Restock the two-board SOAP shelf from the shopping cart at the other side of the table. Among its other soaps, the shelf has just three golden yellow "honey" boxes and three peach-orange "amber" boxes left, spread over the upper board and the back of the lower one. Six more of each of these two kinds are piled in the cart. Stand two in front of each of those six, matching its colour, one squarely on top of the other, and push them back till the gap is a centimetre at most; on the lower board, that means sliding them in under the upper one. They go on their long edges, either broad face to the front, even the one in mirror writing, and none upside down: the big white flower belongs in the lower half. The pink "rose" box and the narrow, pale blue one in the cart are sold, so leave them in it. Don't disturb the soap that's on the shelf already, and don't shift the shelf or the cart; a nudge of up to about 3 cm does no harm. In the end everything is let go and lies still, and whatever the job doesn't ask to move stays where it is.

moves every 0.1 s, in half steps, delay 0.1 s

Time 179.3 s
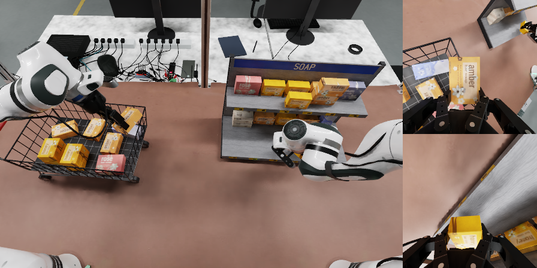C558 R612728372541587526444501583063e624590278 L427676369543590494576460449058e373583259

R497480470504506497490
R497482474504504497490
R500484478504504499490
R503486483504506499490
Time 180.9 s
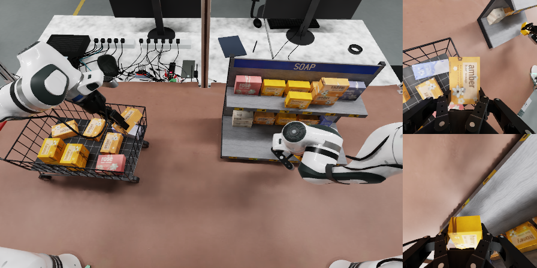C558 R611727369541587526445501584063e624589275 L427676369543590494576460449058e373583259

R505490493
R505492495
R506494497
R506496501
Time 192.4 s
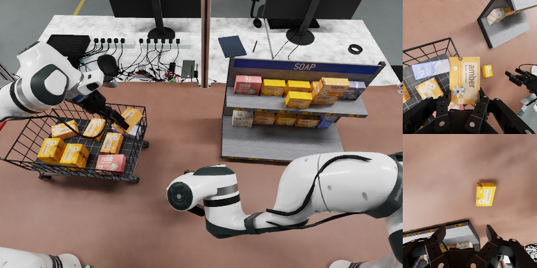C558 R506713333519587546408500538088e595599275 L427676369543590494576460449058e373583259

R508480464496524521481 L544492486497486494490
R511474451497532527500 L564490480496480491490
R516468442496538531500 L579486474498476490490
R517464438496542533500 L582486473498474488490
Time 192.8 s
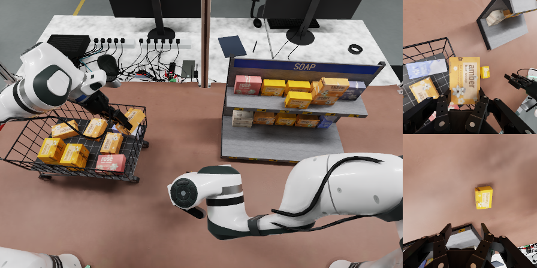C558 R506711328515590540412493548068e598596272 L432675368545589494578457454058e374583259

R520464440494544534500 L582486469500472488490
R520464442494544534500 L577486464500472488490
R521466449494544534500 L572486462500472490490
R520466456494546534500 L570484459500470490490
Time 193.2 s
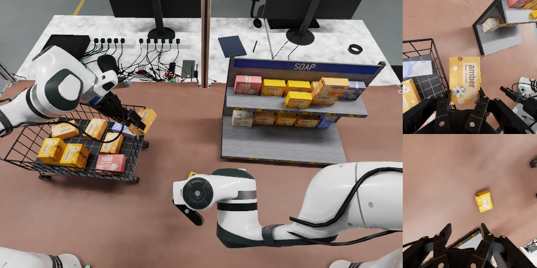C558 R507706318507594533427482565068e605591266 L445673365550586496580452463058e375583257

R520464466492546532500 L568484459500470490490
R520462476491546530500 L568484459500470488490
R518458489489546530500 L566484460500470488490
R516458499487548529500 L564486460500470488490
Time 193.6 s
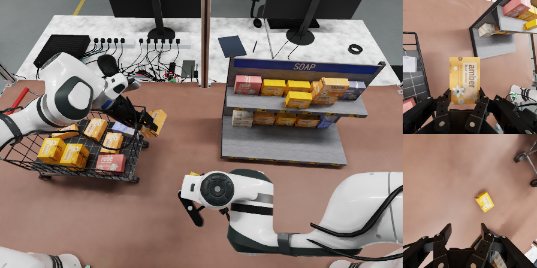C558 R509701313498596527446476581068e612588259 L456671362554584500581447474058e376583255

R517456513485548529500 L564486460498470488490
R514456524485548527500 L562486460498470488490
R515454536482546526500 L562486462498472488490
R514454542482546526500 L560486463498472488490
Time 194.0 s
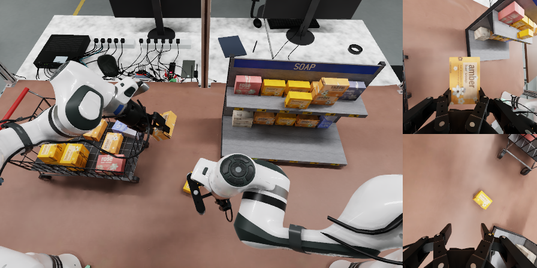C558 R511695315489597520470478593068e618586254 L468669358559581504580442485058e377583252

R513454548480546524500 L560486463498472486490
R511454549480546524500 L560486463498472486490
R511454549480546524500 L559486465496472487490
R507452550478546524500 L559488465496472487490
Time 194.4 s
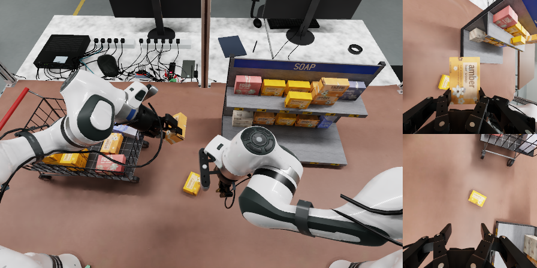C558 R514688322480597513495486599068e621585252 L479667354563577507577437495058e378583251

R505450548478546524500 L559492469496472489490
R503448550476546523500 L560498473496472489490
R501446551475546521500 L563508478496474489490
R501446549473544521500 L564518484496476489490
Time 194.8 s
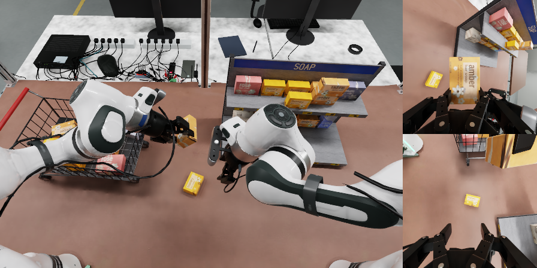C558 R517682330470595508518497598068e624585252 L489665349567574512574433505058e379584251

R502446546469544518500 L564530493496480491490
R504446546466542516500 L563538499497482492490
R502446546464542515500 L556536506497486494490
R501446549462540515500 L551532511499488494490
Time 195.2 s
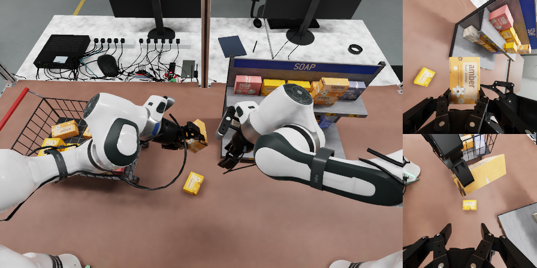C558 R519675338461592504539513591068e625584253 L498668347568572515571430512058e381584254

R499448549460540515500 L541524513499490496490
R497452551458538514500 L531518513501492496490
R494456556457538512500 L522510508501492496490
R490458559455536512500 L513502506501494496490
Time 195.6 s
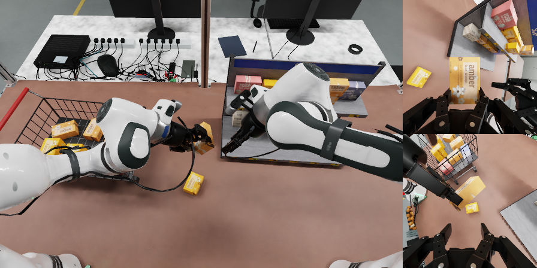C558 R522667344452588497555532577068e626585254 L503672348568571516570430514058e384585259

R489462561455536512500 L509498504502494498490
R487464563453536511500 L507498503504494497490
R489464565453536511500 L506498501504494497490
R489464565453534511500 L504500501502494498490
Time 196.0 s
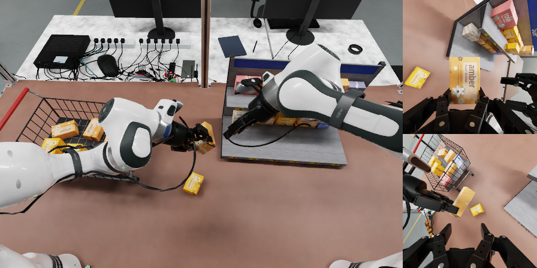C558 R524660352444583491565550558068e625585259 L504673348569571515570430514058e385585260

R485468564455534512500 L504500501502494498490
R481472562455534510500 L504500501502494498490
R471486554459530509500 L504500501502494498490
R462500546461528509500 L504500501502494498490
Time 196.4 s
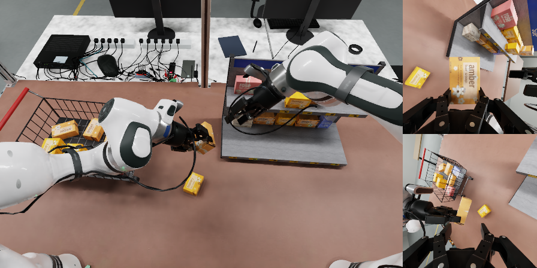C558 R525654359436576487569564534068e624586264 L504673348569571516570430514058e385585260

R451518533469520506500 L504500501502494498490
R447530522474514503500
R448532517480508502500
R454524516486506501500
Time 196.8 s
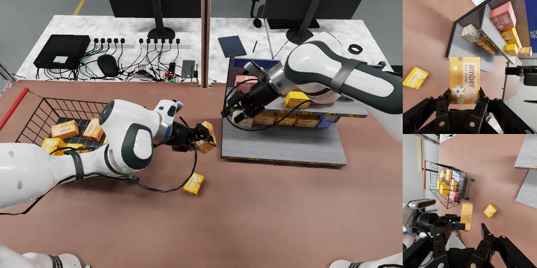C558 R521655363431571484569570518068e623587269 L505672349569570517569429515058e385585261

R456522514490504500500
R459518511494504499500
R459518509494502499500 L498502498
R461520509494502499500 L497502496
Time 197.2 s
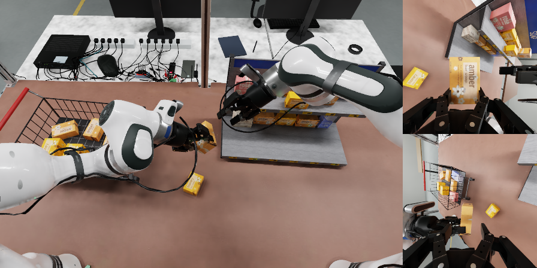C558 R518657363431570483568571515068e621588271 L505672349569570518568429516058e385585261

R465520508493502497500 L497502496
R465522510493502497500 L498504498
R465524508493502497500 L496504499
R467520510494502499500 L496504499
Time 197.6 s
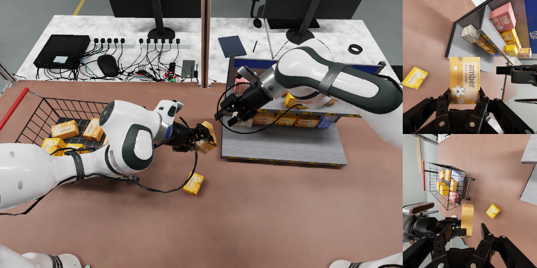C558 R516659362431570483569571515068e621588271 L505672349569570518568429516058e385585261

R471516509494502499500 L496502499
R474514511 L496502499
R475512511 L496502499
R475512511 L496502499
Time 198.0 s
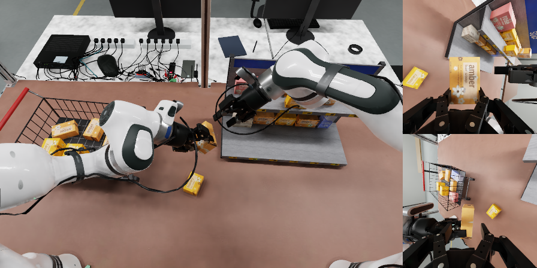C558 R515660362431570483569571514068e620589272 L505672349569570518568429516058e385585261

R475512511 L496502499
R475512511 L496502499
R477510510 L496500499
R484506511
R492502510
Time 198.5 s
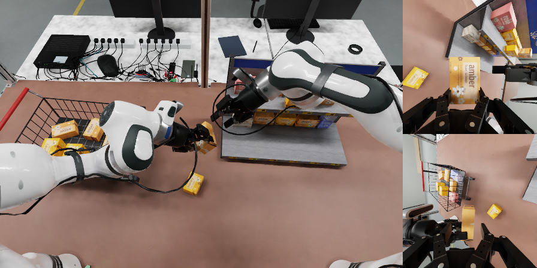C558 R513661363431570482569571513068e619589273 L505673349569570518568429516058e385585261

R499498506
R503496504
R502494502
R502494502
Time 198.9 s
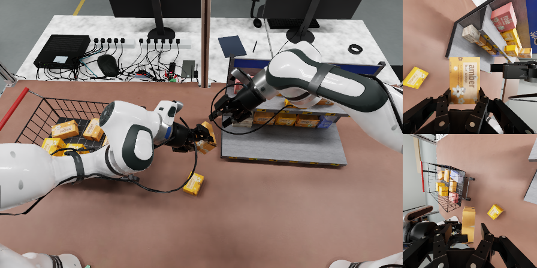C558 R512662364431570482569572512068e618590275 L505673349569570518568429516058e385585261

R502496502
R504496499
R504498499
R504498499
R504496499
R504498499
R504498499
R497506496498502498500
R491514496494504499500
R480528491491508497500
R470542489489510498500
R465546486494508499500
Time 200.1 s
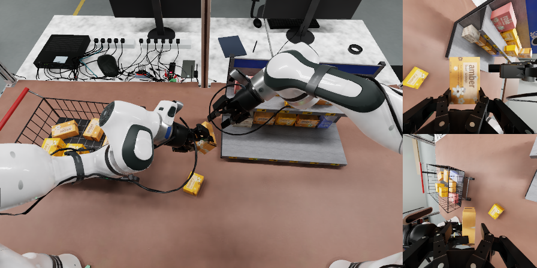C558 R510663363430570482569572508068e617591275 L505673349569570518568429516058e385585261

R465548484496504499500
R470542483
R475534486
R482524489
